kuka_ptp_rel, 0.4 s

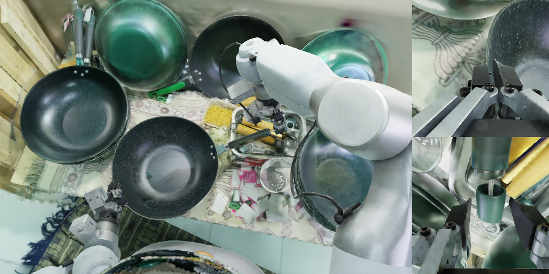R joints -128 -91 60 63 41 -12 -72, 549 -159 121, -8 -39 -92, 87 42 -26, 39. L joints 105 -37 -10 -137 -55 -22 -60, 303 306 80, 80 26 -54, 47 -84 29, 6. Camera 131 -7 939, 39 7 -92, 19 -98 0

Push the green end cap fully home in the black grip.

R: PTP_REL {A1 7.17, A2 16.99, A3 5.68, A4 28.10, A5 -6.24, A6 -15.57, A7 28.81}
R: GRIP(39.9)
L: GRIP(0.0)
